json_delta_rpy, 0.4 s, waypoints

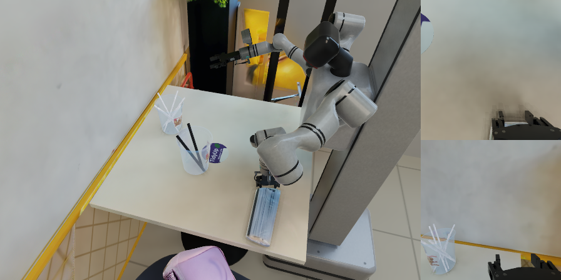R 510 -326 199, 92 26 -30, 27 -96 -1, 64. L 143 204 25, -10 -20 -97, -98 -15 13, 47. Camera 166 910 963, 20 -67 -71, -96 -28 0

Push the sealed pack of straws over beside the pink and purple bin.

{"left": {"position": {"x": -1.2, "y": 60.9, "z": 1.0}, "rotation": {"roll": 0.5, "pitch": 0.3, "yaw": 1.0}, "grip": 0.75}}
